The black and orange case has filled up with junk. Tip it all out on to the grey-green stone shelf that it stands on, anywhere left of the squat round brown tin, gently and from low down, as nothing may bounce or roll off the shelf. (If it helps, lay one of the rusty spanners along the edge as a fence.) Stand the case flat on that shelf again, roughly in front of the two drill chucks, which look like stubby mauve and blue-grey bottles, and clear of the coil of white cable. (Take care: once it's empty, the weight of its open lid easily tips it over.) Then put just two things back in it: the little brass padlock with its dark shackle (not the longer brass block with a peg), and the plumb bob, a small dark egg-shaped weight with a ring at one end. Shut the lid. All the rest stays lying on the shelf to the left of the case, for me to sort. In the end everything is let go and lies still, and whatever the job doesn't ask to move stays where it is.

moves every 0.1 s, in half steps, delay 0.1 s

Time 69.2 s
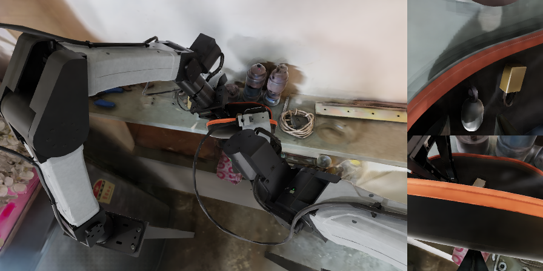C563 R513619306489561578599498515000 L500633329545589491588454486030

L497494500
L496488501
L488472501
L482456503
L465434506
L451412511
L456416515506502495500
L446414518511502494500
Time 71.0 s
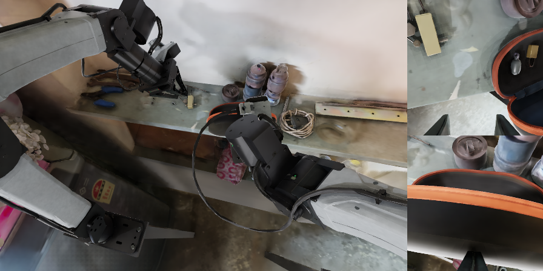C563 R513616311489561578599499514000 L470610336546589506588456482030

R502494543495496496500 L439452528534504505500
R502500543495496496500 L453458524530504503500
R502504546492494496500 L464466519525504504500
R502506560493496498500 L471472514520504503500
R503508568493496498500 L477472512517502503500
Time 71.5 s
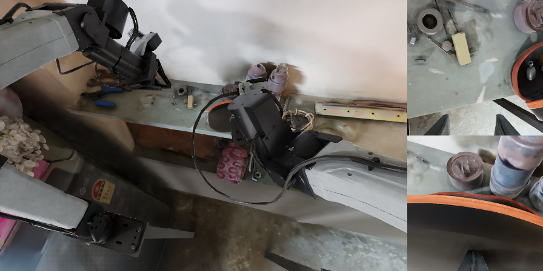C563 R514614321490563577599499514000 L461606339545588517588459476030

R502520563493496498500 L484474509514502502500
R501528559493494498500 L488476507514502502500
R501540552493494498500 L488476507513500500500
R502544546493494498500 L488476507513500500500
R497540537496496501500 L490478507511500502500
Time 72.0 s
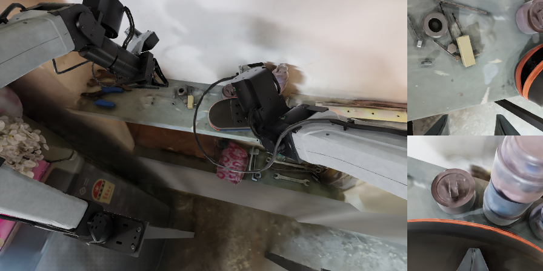C563 R515619332490566575599498514000 L460605340545587519588460474030

R496532528 L494486505507500502500
R494522522 L497496502
R495522516
R498520511
R500518507
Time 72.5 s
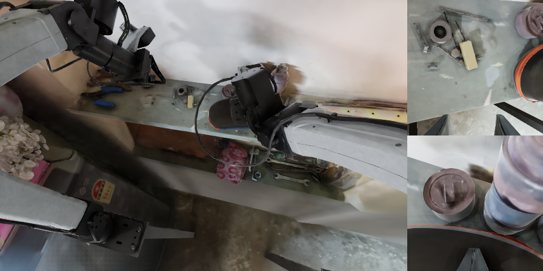C563 R514623336489566575599499515000 L458603341544587522588462472030

R503500498495498496500
R504480492493498498500
R510460470488498497500
R515442449485498496500
R516430444486498498500
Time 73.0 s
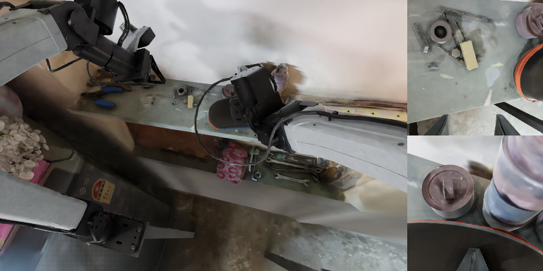C563 R515623334491569572599497515000 L458603341544587522588462472030

R516426441486498501500
R512442439484498502500
R509456438483498500500
R507464445483500500500
R506466454486500501500
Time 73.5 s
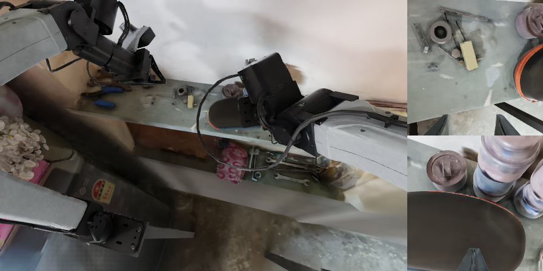C563 R519612325492574566599497516000 L458602341544587522588462472030

R502470466490500503500
R503472470492500503500
R501470474495500504500
R498468477
R496464478496500505500
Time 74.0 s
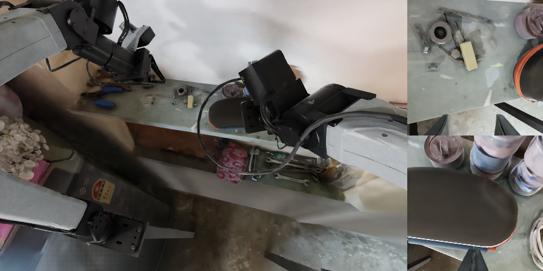C563 R520610319494579561599496516000 L458602341544587522588462472030

R497464480498500507500
R499466481496500505500
R498470484
R496474488
R494476492
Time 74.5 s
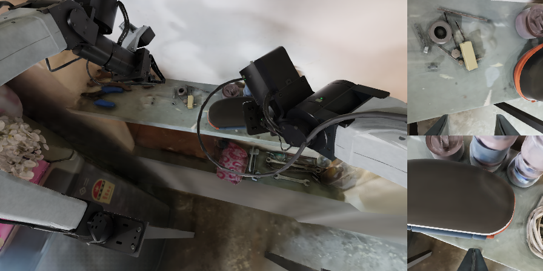C563 R521608316494581559599496516000 L458602341544587522588462472030

R495476494502500506500
R494474495502500506500
R494474495505500506500
R493476498504500505500
R494486499
